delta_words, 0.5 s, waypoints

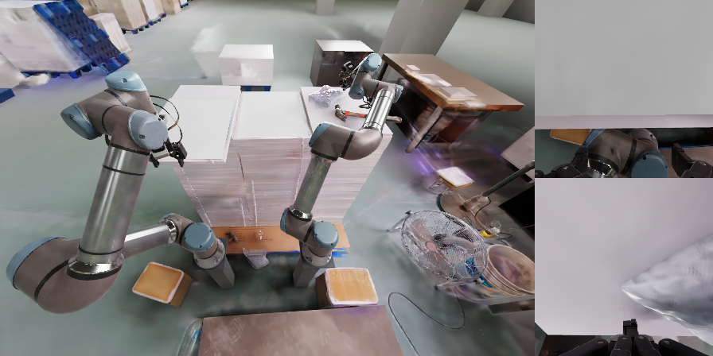R 494 504 1200, -1 69 72, -100 0 -2, 1. L -363 502 495, -1 100 0, 100 1 2, 88. Camera 567, 1 75 66, 100 -1 0

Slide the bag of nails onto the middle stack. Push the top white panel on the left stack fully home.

R left 27 down 6 near 19 tipnear 1 close 1 L down 12 away 27 tipaway 0 close 1
